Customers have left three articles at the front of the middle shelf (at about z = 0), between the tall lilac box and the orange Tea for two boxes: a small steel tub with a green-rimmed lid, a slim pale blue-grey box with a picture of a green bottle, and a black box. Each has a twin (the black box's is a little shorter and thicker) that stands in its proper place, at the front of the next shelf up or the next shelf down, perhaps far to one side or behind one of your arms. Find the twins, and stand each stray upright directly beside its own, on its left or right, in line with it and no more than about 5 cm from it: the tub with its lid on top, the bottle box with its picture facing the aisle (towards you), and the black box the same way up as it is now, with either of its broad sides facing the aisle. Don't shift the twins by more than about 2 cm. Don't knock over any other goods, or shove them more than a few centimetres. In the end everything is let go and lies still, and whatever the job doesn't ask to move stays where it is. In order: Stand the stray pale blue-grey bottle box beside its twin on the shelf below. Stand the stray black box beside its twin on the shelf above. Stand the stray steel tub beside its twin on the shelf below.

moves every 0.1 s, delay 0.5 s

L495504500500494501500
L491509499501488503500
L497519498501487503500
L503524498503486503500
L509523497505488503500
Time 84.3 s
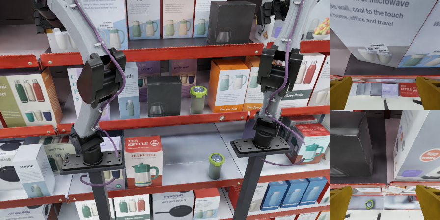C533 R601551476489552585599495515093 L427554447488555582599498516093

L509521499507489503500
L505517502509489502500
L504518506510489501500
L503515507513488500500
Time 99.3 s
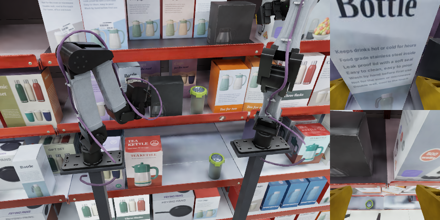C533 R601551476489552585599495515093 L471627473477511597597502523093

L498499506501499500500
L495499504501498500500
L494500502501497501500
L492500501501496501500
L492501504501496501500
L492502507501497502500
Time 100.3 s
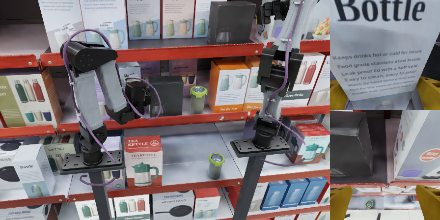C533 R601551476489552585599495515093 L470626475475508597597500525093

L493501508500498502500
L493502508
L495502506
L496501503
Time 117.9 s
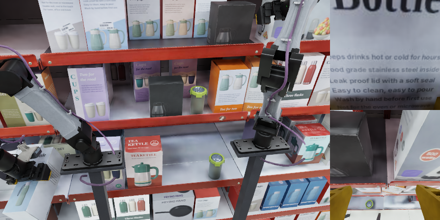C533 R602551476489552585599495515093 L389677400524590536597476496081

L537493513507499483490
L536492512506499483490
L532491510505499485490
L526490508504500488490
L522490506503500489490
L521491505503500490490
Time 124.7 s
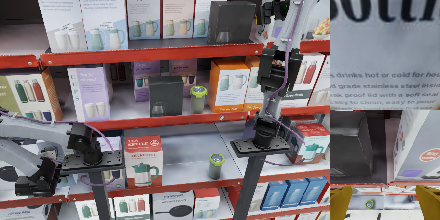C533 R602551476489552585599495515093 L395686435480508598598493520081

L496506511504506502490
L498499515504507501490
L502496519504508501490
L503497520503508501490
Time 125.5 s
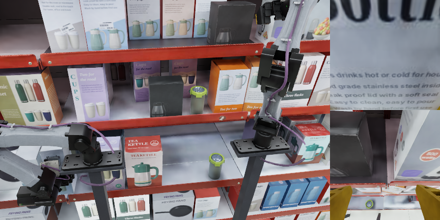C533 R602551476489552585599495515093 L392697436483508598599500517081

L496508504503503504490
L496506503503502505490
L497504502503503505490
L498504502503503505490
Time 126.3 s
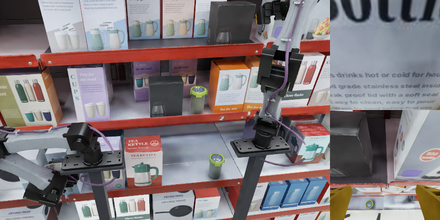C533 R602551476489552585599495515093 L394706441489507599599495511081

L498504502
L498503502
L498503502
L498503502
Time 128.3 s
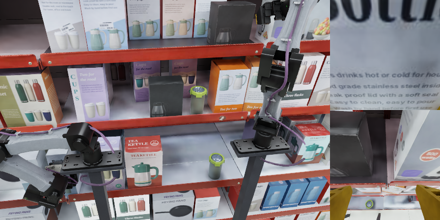C533 R602551476489552585599495515093 L393708441489508599599499511081

L498502500
L498502500
L499502500
L499502500
L498502500
L499502500
L499501500499500500514
L499501500499500500513
L500501500499500500512
hold
L503502495499498500500
L506503491499496499500
L506503486498494498500
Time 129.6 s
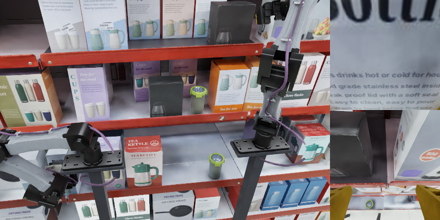C533 R602551476489552585599495515093 L393708441489508599599499511092

L505501482498491497500
L505499481497490497500
L504497481497490497500
L504497481496490496500
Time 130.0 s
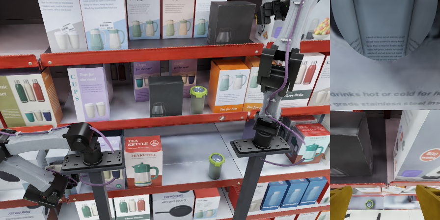C533 R602551476489552585599495515093 L394708441489508599599501511092

L504497480494490495500
L507495478491490492500
L508494476488490490500
L507488473485493487500
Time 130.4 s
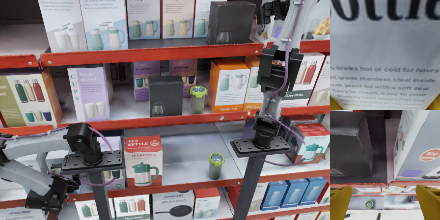C533 R602551476489552585599495515093 L395710435480510597598501520092

L507483471482495485500
L505474470482498487500
L505468470483500488500
L504469476488499492500
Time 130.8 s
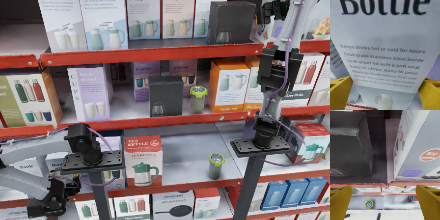C533 R602551476489552585599495515093 L395710429469518593595500532092

L504471482493498495500
L509480493498499495500
L512487499501499494500
L512491503502500494500
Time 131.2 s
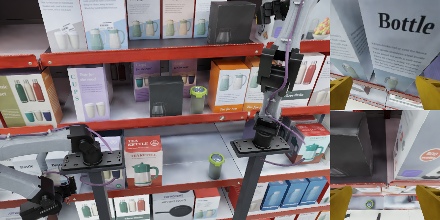C533 R602551476489552585599495515093 L392703418464538585592501539092

L512492503502500494500
L511492502502500494500
L510492502502500495500
L509491502502500495500
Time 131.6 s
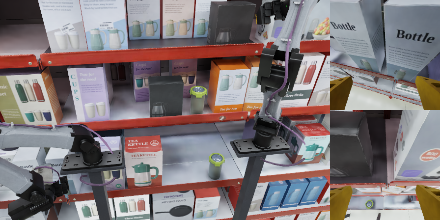C533 R602551476489552585599495515093 L390698413462544581591505540092

L509491502502500495500
L509491502502500495500
L509491502502500496500
L508491502502500496500
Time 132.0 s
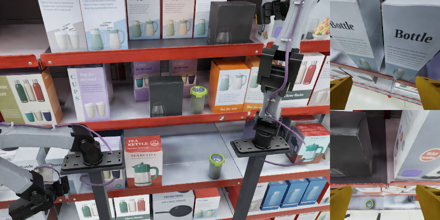C533 R602551476489552585599495515093 L390698413463545581592504540092

L508491502502500496500
L508491502502500496500
L508491502502500496500
L508491502502500496500
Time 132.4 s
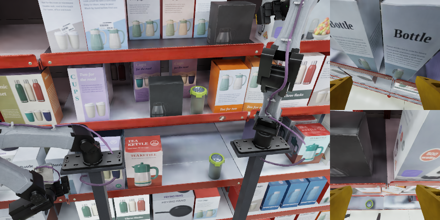C533 R602551476489552585599495515093 L390698413463545581592503540092

L508492502502499496500
L507494501502499496500
L505497501502499497500
L503499501
L502499501
L502499501
L502499501
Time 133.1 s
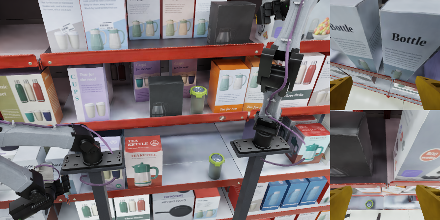C533 R602551476489552585599495515093 L392696413463545582592502540092

L502499501
L502499501
L502499501
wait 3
L502492500500501491500
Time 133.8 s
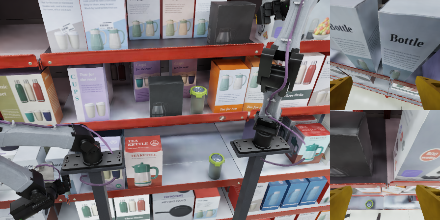C533 R602551476489552585599495515093 L392696414464544582591500540092

L504485501500501483500
L498468501497503480500
L495457503495505479500
L497445510493507480500
L500439514492507481500
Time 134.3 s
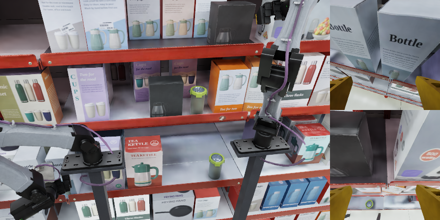C533 R602551476489552585599495515093 L393695414464545582591499540092

L510436520492506482500
L517436524492506483500
L527440529492505485500
L534443532492505486500
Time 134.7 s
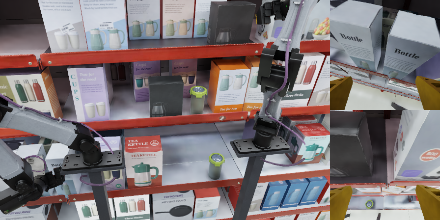C533 R602551476489552585599495515093 L387681412473554580593492537092

L543449534494505487500
L547454533495505489500
L548466529497504489500
L545475524497504489500
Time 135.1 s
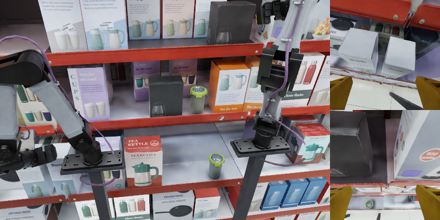C533 R602551476489552585599495515093 L387658419483563576595491530092

L541481520498503490500
L528488514498502492500
L529489513499503494500
L530489513499504495500
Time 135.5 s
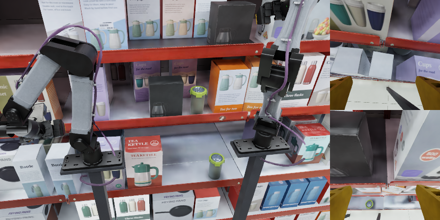C533 R602551476489552585599495515093 L399641430491567573597490521092

L537486515499506496500
L526488511499504497500
L527490510499505497500
L530491509499506496500
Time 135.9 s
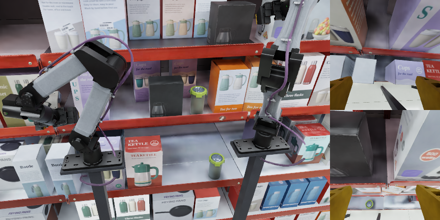C533 R602551476489552585599495515093 L410635435499568573597484516092

L537489512500510497500
L525491508500506499500
L525491507500507499500
L528490507501509498500
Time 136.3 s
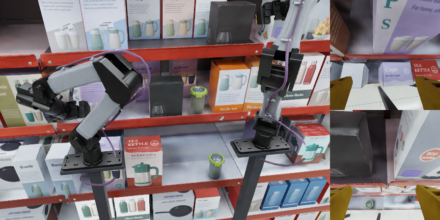C533 R602551476489552585599495515093 L421631439505568573598483508092

L533488509502512499500
L535485509505514500500
L534484510506514501500
L524486510506510501500
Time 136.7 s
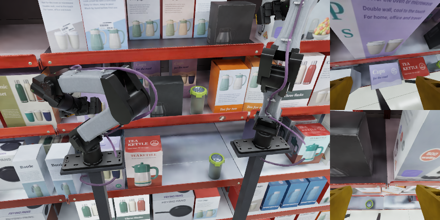C533 R602551476489552585599495515093 L432628442515567573598482497092

L524486512508511501500
L525484516511513501500
L517484518512510503500
L519481522515511502500
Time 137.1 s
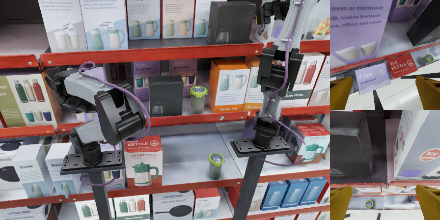C533 R602551476489552585599495515093 L446625443530565570595481477092

L521480526518512501500
L532480528521517501500
L537480530524518499500
L524478530522510499500
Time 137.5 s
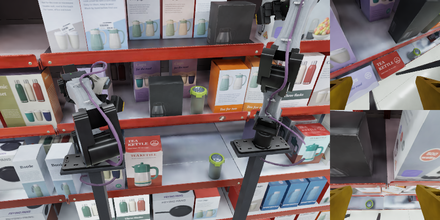C533 R602551476489552585599495515093 L457624442546563563588478458092

L522478535522507498500
L524478539523507497500
L529483540523509496500
L527484540523508496500
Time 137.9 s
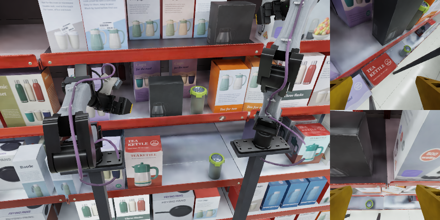C533 R602551476489552585599495515093 L467626443559558556578479440092

L519476538523503496500
L516472538525502496500
L515471535524501495500
L514475533522501495500
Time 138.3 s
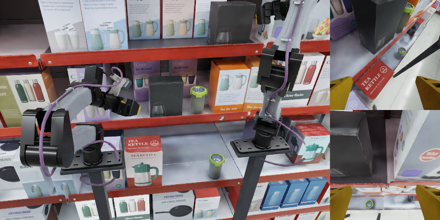C533 R602551476489552585599495515093 L475628447567553552569482430092

L512476529520500496500
L510475526520500496500
L509476524518500496500
L509480522516499496500
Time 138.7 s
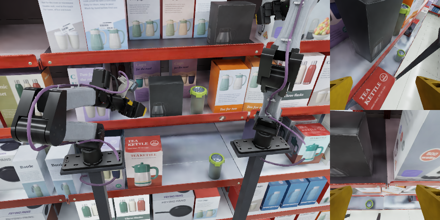C533 R602551476489552585599495515093 L479630453571547553565488425092

L509482520515500497500
L509482519514500497500
L507478518514499497500
L506476517514499497500
